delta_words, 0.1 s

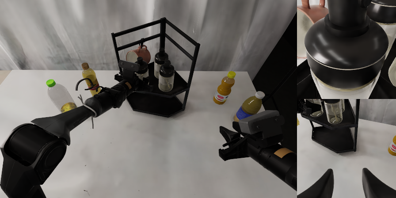R 211 417 220, -30 52 80, 94 0 35, 38. L -45 508 520, 40 40 83, 90 0 -43, 62. Camera 717, -2 79 62, 100 3 0

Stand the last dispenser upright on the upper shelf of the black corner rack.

R right 0 tipaway 0 open 1 L down 1 tipaway 0 open 29
